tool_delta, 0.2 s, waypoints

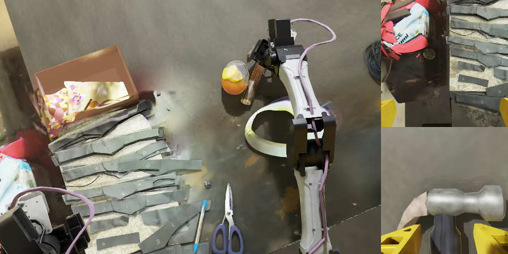R 221 1253 707, -9 87 49, 88 30 -37, 47. L -278 960 148, -19 88 44, 92 0 39, 94. Camera 1275, 0 93 36, 100 0 0

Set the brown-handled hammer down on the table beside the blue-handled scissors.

R500500500500500500495
